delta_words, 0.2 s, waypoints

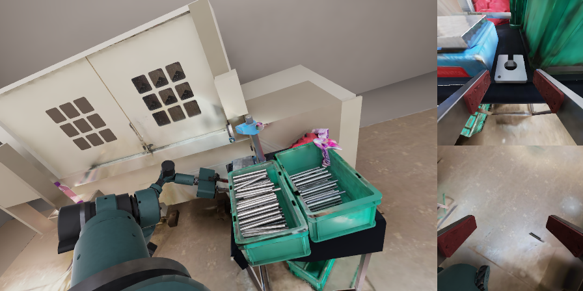R 483 834 -219, 43 87 26, 55 -2 -84, 86. L -166 616 626, 86 52 1, 1 -1 -100, 51. Base. Head 58 43. Camera 645, -18 52 83, 94 33 0

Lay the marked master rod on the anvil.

R right 0 tipaway 0 L left 4 up 9 away 3 ccw 1 tipleft 2 close 1 B500500500
